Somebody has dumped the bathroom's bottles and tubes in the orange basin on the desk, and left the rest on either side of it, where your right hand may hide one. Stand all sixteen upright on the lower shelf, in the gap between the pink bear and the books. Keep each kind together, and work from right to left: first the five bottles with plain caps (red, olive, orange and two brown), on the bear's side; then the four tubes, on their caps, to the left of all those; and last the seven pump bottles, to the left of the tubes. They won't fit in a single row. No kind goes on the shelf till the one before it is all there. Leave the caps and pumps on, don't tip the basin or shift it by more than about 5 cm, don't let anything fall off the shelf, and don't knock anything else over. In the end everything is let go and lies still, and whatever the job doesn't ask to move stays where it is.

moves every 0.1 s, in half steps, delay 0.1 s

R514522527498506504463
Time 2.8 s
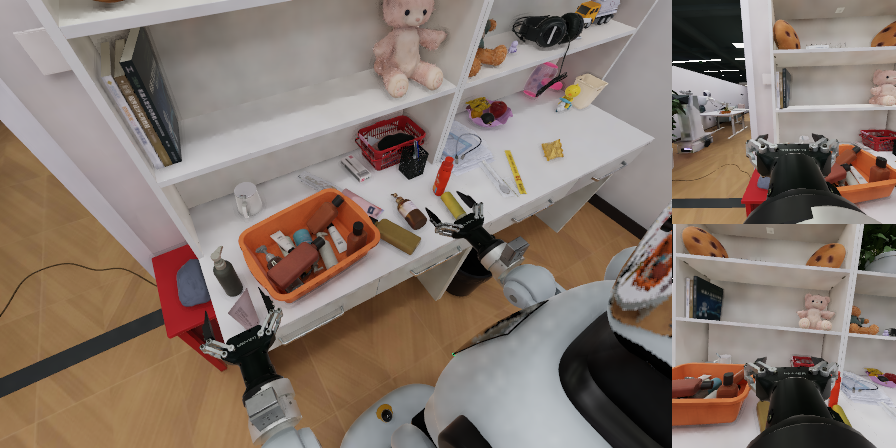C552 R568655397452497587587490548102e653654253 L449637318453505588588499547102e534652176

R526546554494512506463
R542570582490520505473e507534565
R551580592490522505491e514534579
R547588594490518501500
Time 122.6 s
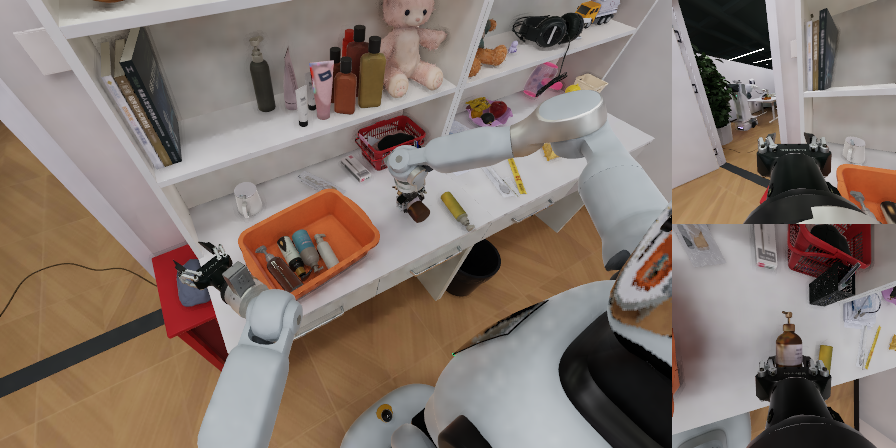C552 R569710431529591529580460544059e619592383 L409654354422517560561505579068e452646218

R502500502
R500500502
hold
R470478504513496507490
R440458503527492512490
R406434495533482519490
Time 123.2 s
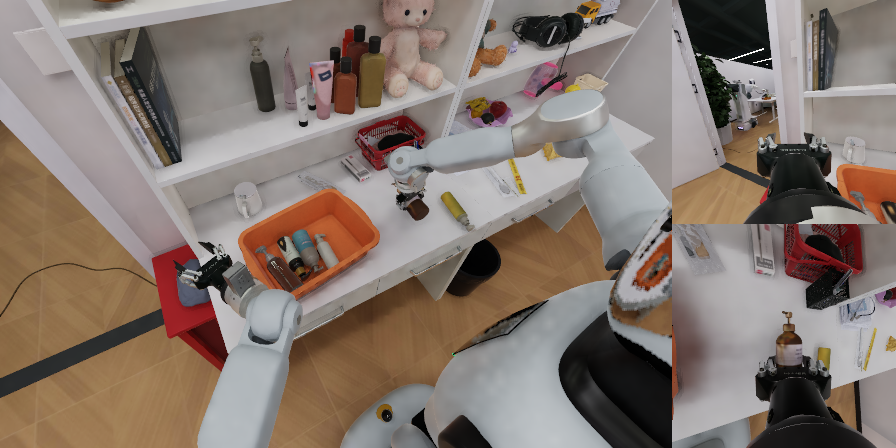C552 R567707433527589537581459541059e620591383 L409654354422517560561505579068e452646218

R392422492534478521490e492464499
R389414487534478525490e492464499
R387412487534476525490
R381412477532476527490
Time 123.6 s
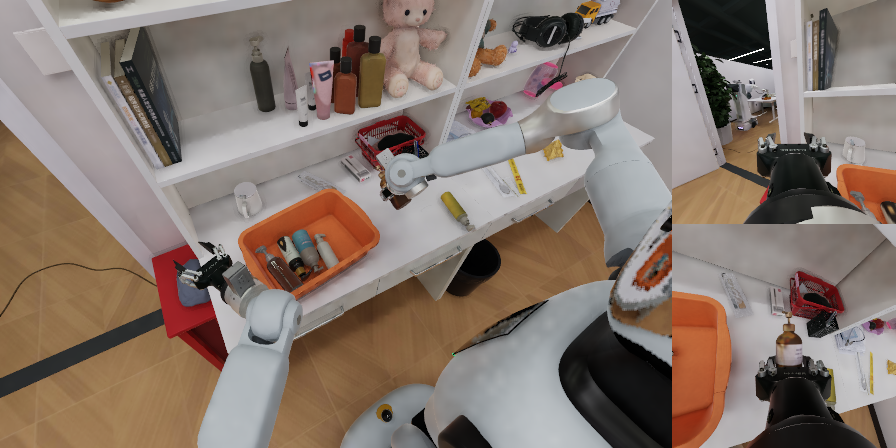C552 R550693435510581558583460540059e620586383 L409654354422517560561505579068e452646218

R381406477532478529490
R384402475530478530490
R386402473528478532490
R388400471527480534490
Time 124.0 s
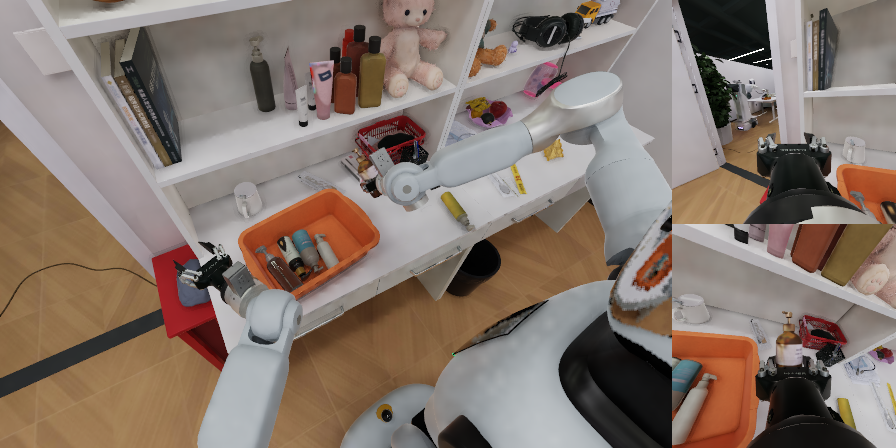C552 R525672433483562577584469544059e619584383 L409654354422517560561505579068e452646218

R388400469525480534490e484510503
R390400467525478536490e486516503
R394402468523480538490
R396404466523480536490
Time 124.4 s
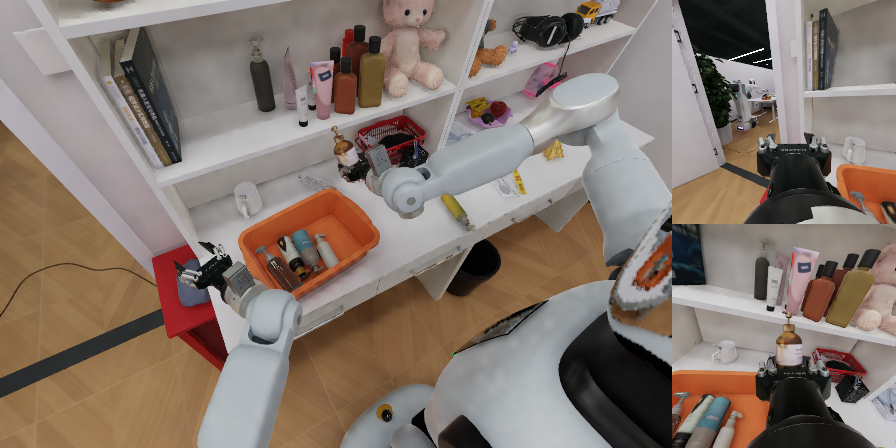C552 R504650430460539583585481549059e617585383 L409654354422517560561505579068e452646218

R394398468525478538490
R394400472525478538490e470528504
R397402478525478538490e466536503
R392408492523478536490
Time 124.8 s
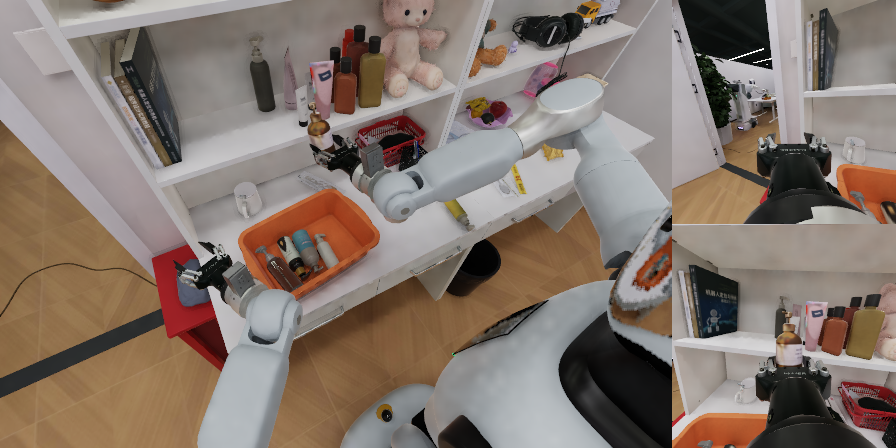C552 R484628426442509581581494559059e611587383 L409654354422517560561505579068e452646218

R389414507526480532490
R390450545519488520490
R394488578507496509490e422548492
R406504593e425556488
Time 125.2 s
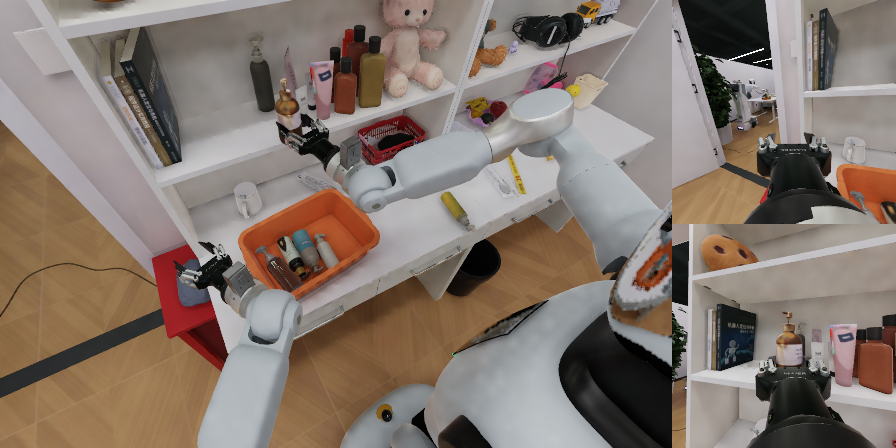C552 R463615431433487573574499567059e600593383 L409654354422517560561505579068e452646218

R413506589
R424506572
R435502559
R448504544
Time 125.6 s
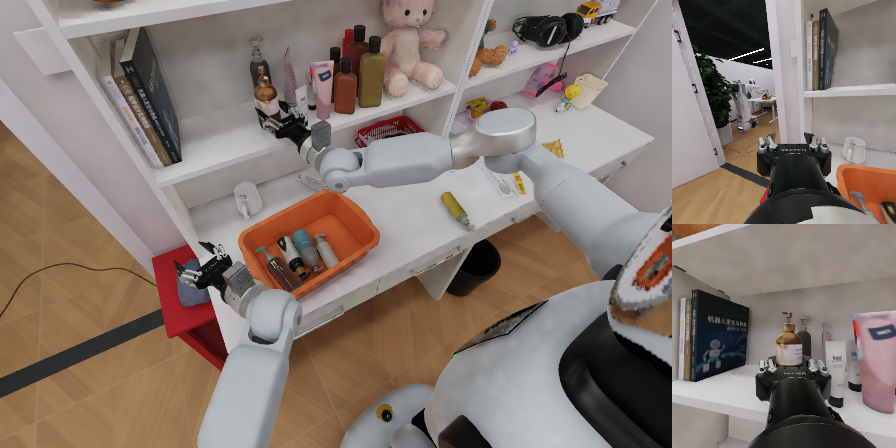C552 R448617449434486574574500567059e587601380 L409654354422517560561505579068e452646218

R455506535e451532480
R462510521e461534481
R469516514
R478516500
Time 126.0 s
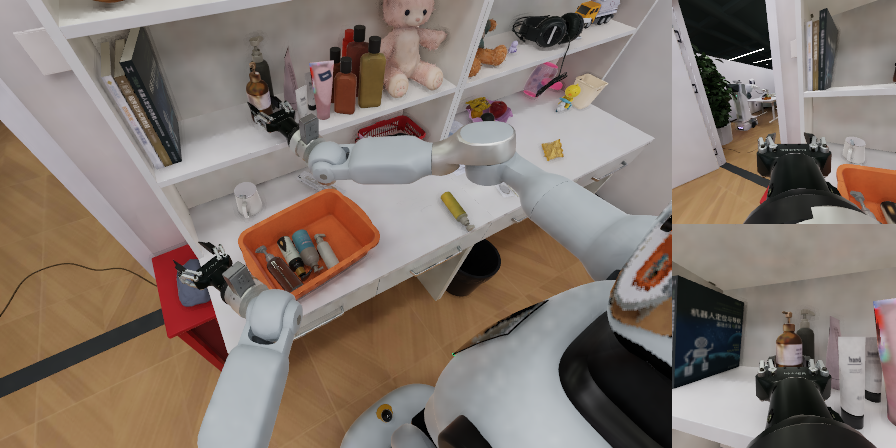C552 R442619457434486574575500566059e579606377 L409654354422517560561505579068e452646218

R485512491
R485506487
R483506485
R485506485
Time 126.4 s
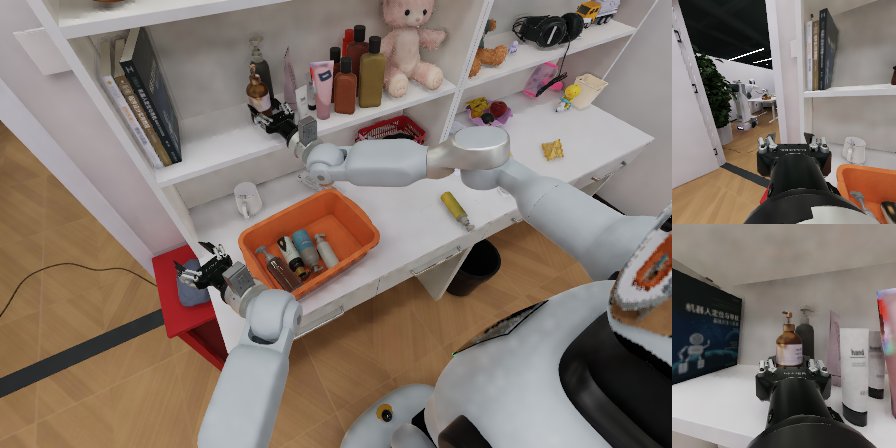C552 R442621458435486574575500566059e577608375 L409654354422517560561505579068e452646218

R485504483
R485504483
R485504483
R485504483
R485504483
R485504485
R489504489
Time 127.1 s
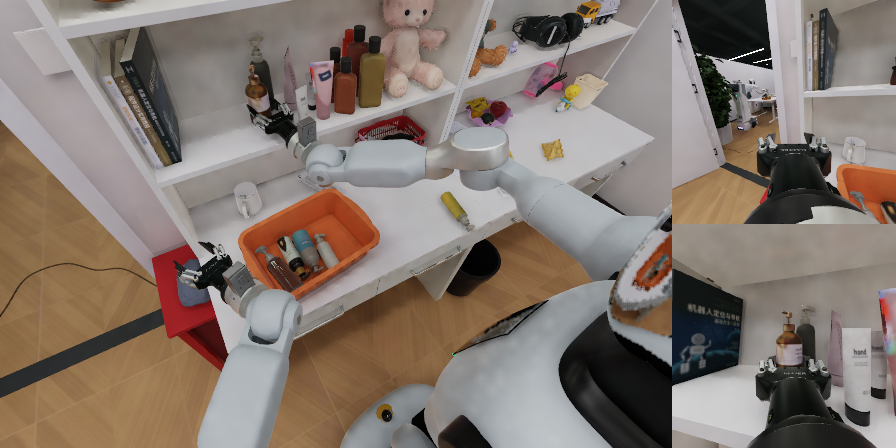C552 R441621457434486574575500566059e576608375 L409654354422517560561505579068e452646218

R496504496
hold
hold
R500502500500500500517
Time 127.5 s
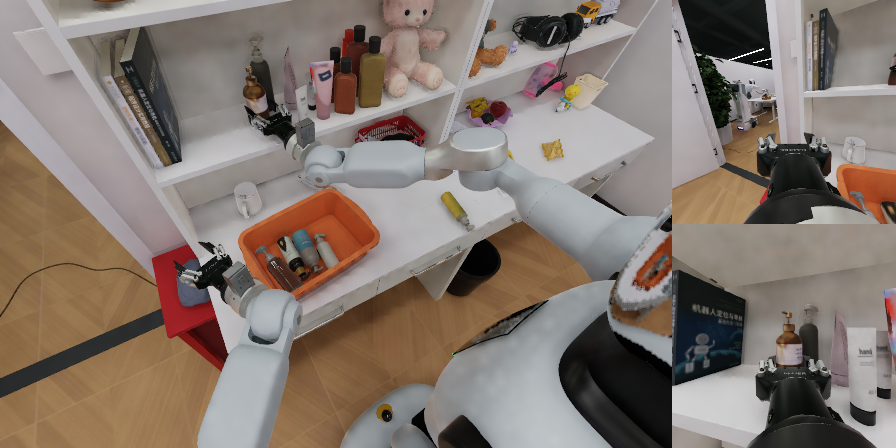C552 R440621456434486574574500567059e576608375 L409654354422517560561505579068e452646218

R500502500500500500517
R500502500500500500515
R500498502500500500505
hold
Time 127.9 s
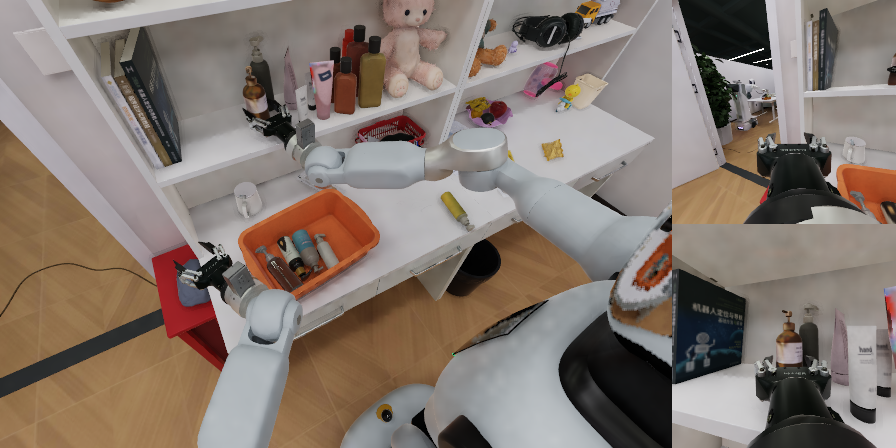C552 R439622456434486573574500567074e576608375 L409654354421517560561505579068e452646218

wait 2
R517498483
R533496464
R556496448
R571494443
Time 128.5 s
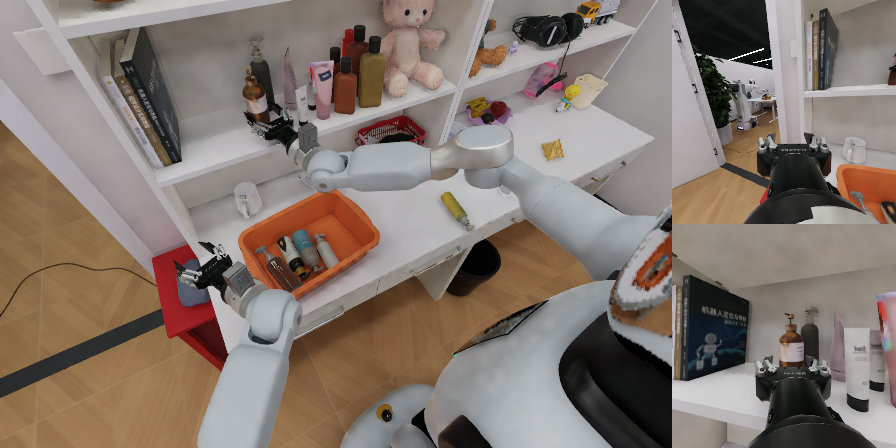C552 R443621450434486574574500567075e581607377 L409654354421517560561505579068e452646218

R580494422e596506524
R587492409e601514518
R592510407490498497493
R590520405484498495493
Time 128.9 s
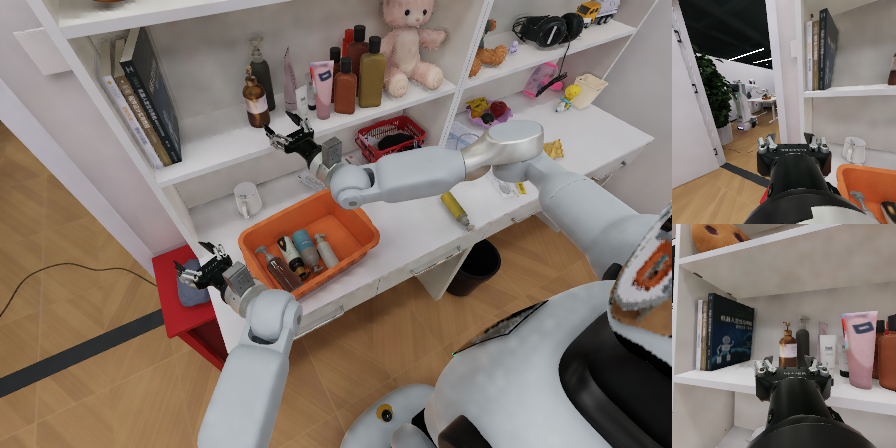C552 R458620435434487574574500567074e597608381 L409654354421517560561505579068e452646218

R575558420467500485494
R560596430452500476500e562524497
R551604444450498474500e553530494
R550608452450498474500
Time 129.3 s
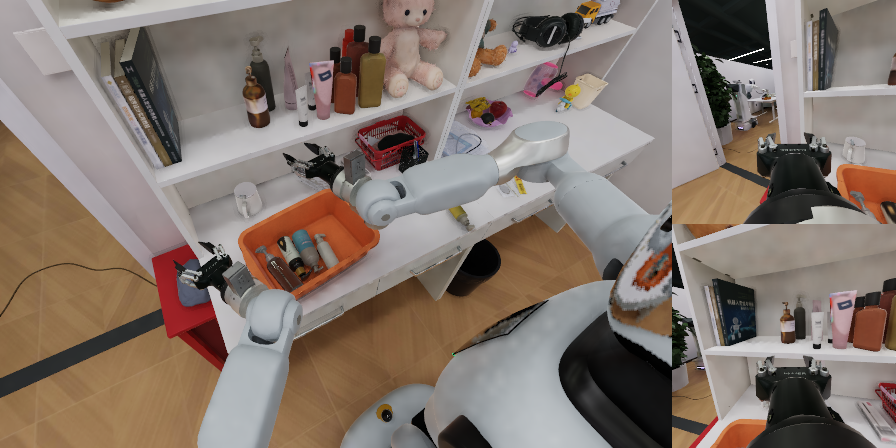C552 R471636418433515573574507566068e610609382 L409654354421517560561505579068e452646218

R549608458452498472500
R549608460452498472500
R553608462452498472500e531530490
R555608462452498474500e529536488
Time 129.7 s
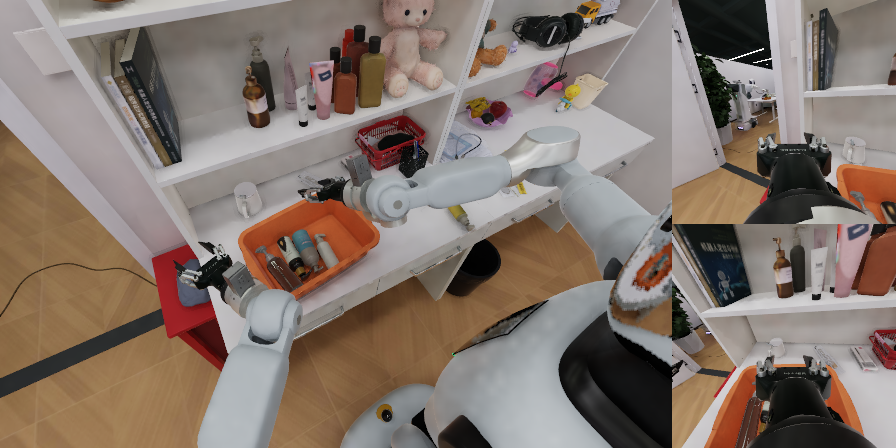C552 R479661406439554558575515565068e615612381 L409654354421517560561505579068e452646218

R557610462448500478500
R559610465448502478500
R563606465443504479500
R565606461439506481500
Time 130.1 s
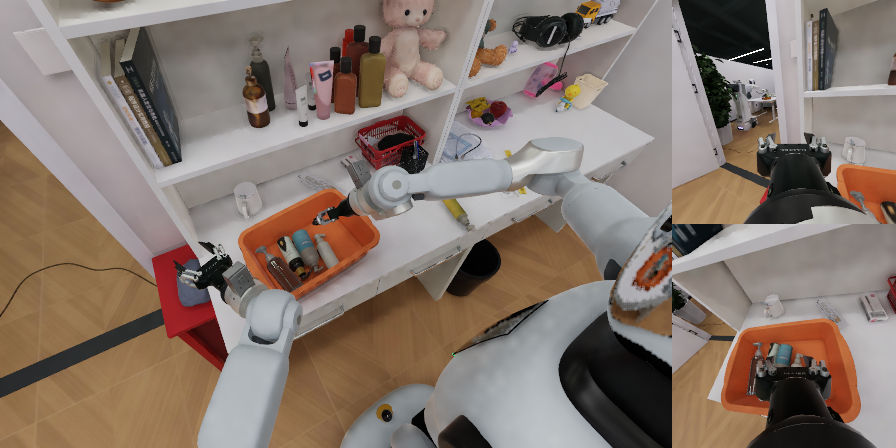C552 R489685392449581529576527559068e619617379 L409654354421517560561505579068e452646218

R564594471439510485500e525530486
R560584473441512489500e523532486
R541548495466510493500
R523518516492506497500
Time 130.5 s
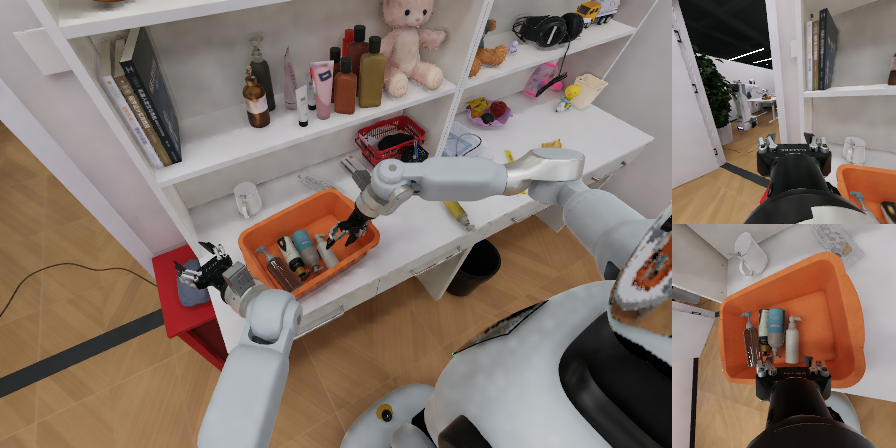C552 R500702381458590494581541542068e622622377 L409654354421517560561505579068e452646218

R507498513
R507498511
R509500511
R509500511
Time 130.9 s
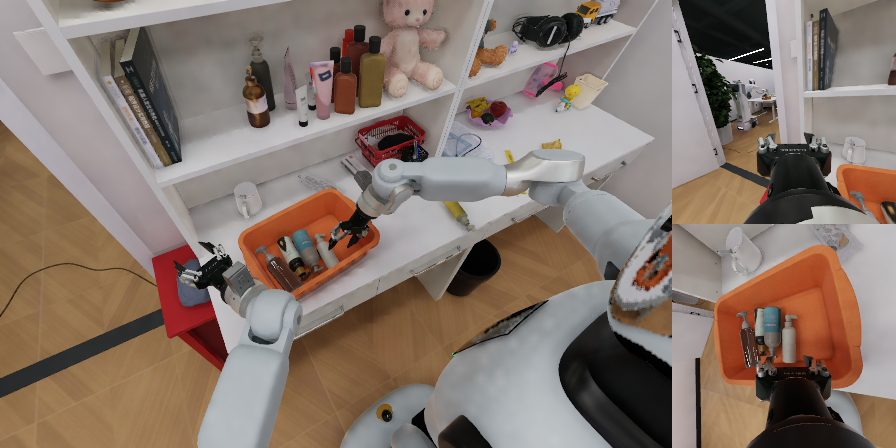C552 R500703382458590493582541540068e622622377 L409654354421517560561505579068e452646218

R505500508
R504500504
hold
hold
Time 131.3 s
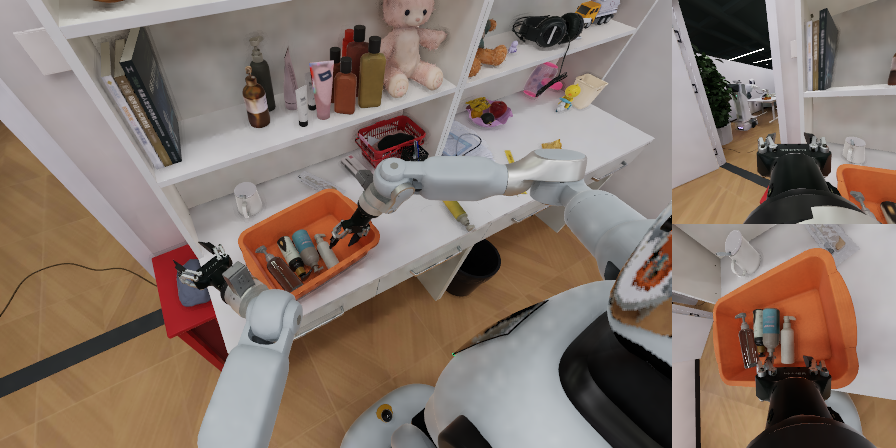C552 R501703383458590494582541540068e623622377 L409654354421517560561505579068e452646218

hold
hold
R490520497
R480542494
R475550488500498498500
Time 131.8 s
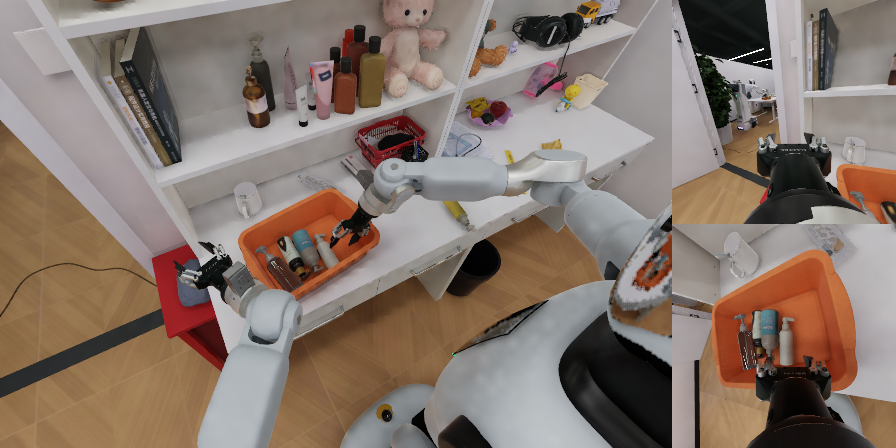C552 R501704384458590494582541539068e623622377 L409654354421517560561505579068e452646218

R471546482
R473538488
R477538488
R479534488e474496504
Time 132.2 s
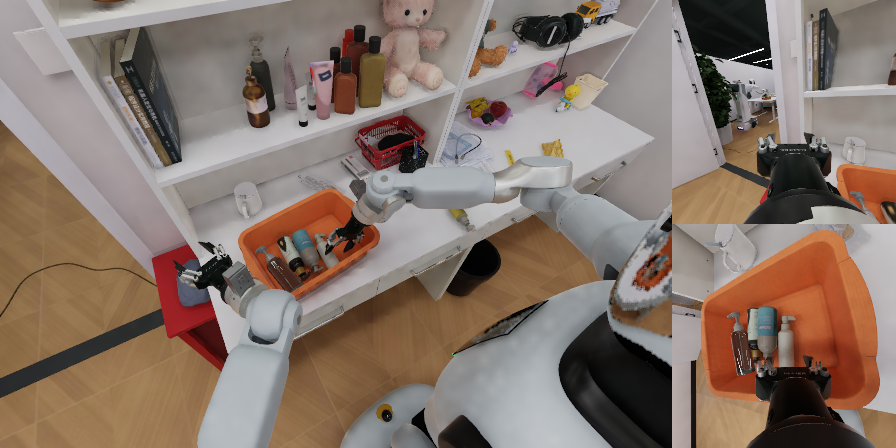C552 R497713383458591495582540540068e618626376 L409654354421517560561505579068e452646218

R481530488e473492506
R483522493
R483520493
R485512491500498500460
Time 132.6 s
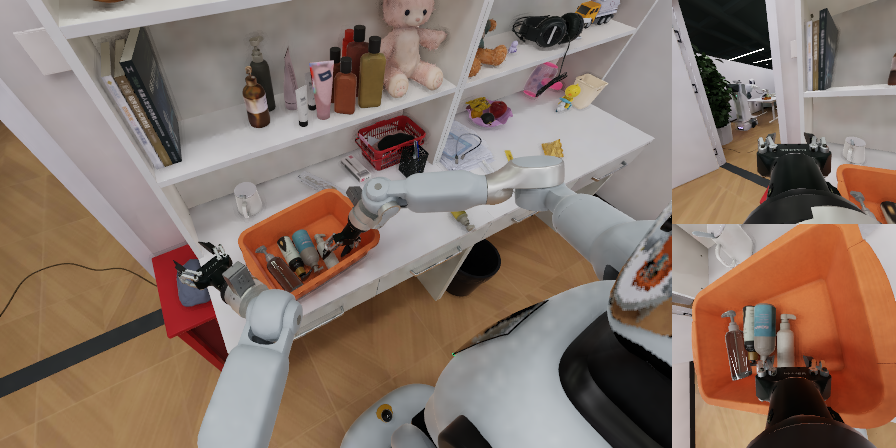C552 R495719383458591494582540540068e615626376 L409654354421517560561505579068e452646218

R491506489498498500460
R491502491498498502460
R492502493500498500460
R494502494500500500460
